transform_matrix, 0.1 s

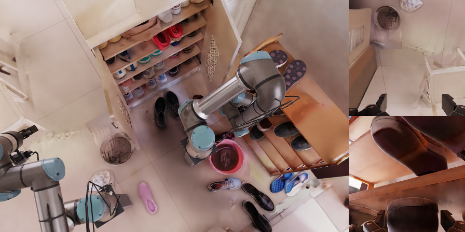R -48 -800 606, -48 -71 -50, 84 -54 -4, 87. L 379 356 986, 47 -1 -88, 2 100 0, 87. Camera -148 -45 1979, 25 -16 -95, -53 -85 0
right matrix: 0.240 0.841 -0.485 -0.048 0.446 -0.539 -0.714 -0.800 -0.862 -0.045 -0.505 0.606; gripper: 0.087
left matrix: -0.883 0.024 0.468 0.379 0.023 1.000 -0.008 0.356 -0.468 0.004 -0.884 0.986; gripper: 0.087

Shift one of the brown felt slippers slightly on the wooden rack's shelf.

right matrix: 0.241 0.841 -0.485 -0.051 0.445 -0.540 -0.715 -0.804 -0.862 -0.043 -0.504 0.606
